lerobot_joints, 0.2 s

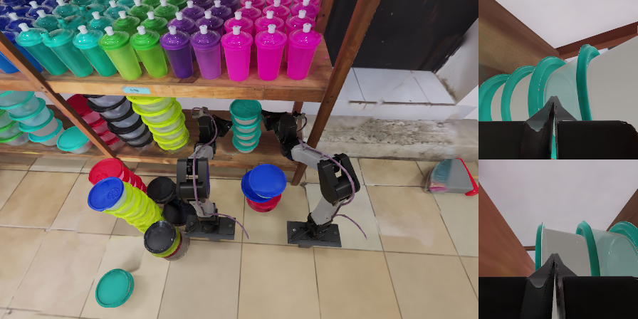R joints 27 95 58 34 8 91, 458 18 465, 94 33 -5, -5 -1 -100, 0. L joints 4 87 47 28 24 -56, 447 169 396, 92 -34 -19, -1 -51 86, 0. Camera -256 54 1171, 53 6 -84, 7 -100 -3
{"right_j1.pos": 27.2, "right_j2.pos": 94.9, "right_j3.pos": 58.0, "right_j4.pos": 33.8, "right_j5.pos": 8.0, "right_j6.pos": 90.7, "right_grip.pos": 0, "left_j1.pos": 4.3, "left_j2.pos": 87.3, "left_j3.pos": 46.8, "left_j4.pos": 28.1, "left_j5.pos": 24.0, "left_j6.pos": -55.9, "left_grip.pos": 0}

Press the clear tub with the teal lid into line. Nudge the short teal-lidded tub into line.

{"right_j1.pos": 27.6, "right_j2.pos": 96.9, "right_j3.pos": 58.1, "right_j4.pos": 34.7, "right_j5.pos": 7.6, "right_j6.pos": 90.6, "right_grip.pos": 0, "left_j1.pos": 4.3, "left_j2.pos": 87.3, "left_j3.pos": 46.8, "left_j4.pos": 28.1, "left_j5.pos": 24.0, "left_j6.pos": -55.9, "left_grip.pos": 0}
